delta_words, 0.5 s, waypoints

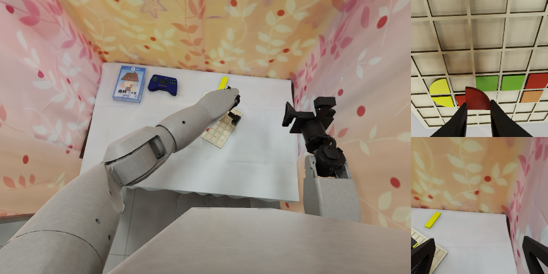R 310 591 280, 2 38 92, 100 0 -2, 89. L 47 897 381, -22 97 10, -56 -4 -83, 23. Base. Head 0 74. Camera 942, 0 96 28, 100 0 0

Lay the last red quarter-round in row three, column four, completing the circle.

L left 2 down 15 away 14 ccw 2 tipleft 1 close 2 E500499
